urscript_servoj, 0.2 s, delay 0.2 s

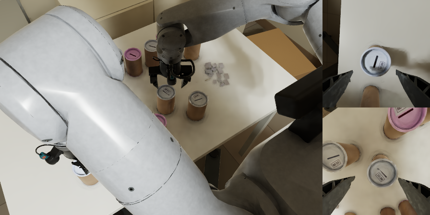R joints 12 -74 -34 -77 17 -7 64, 452 -48 143, 0 0 -100, 50 87 0, 81. L joints 134 75 -78 -105 100 2 29, 363 315 142, 0 0 -100, 99 16 0, 82. Camera 8 273 852, 46 -29 -84, -54 -84 0
servoj([0.2145, -1.2887, -0.5925, -1.3468, 0.3018, -0.1143, 1.1176]) # right
rq_move(5) # right
servoj([2.3373, 1.3027, -1.3627, -1.8378, 1.7434, 0.0433, 0.5006]) # left
rq_move(3) # left

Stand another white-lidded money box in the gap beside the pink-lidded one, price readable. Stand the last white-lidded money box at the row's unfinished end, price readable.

servoj([0.2104, -1.3135, -0.5951, -1.3133, 0.2596, -0.2335, 1.1103]) # right
rq_move(0) # right
servoj([2.3392, 1.2897, -1.3451, -1.8230, 1.7579, 0.0596, 0.5098]) # left
rq_move(0) # left
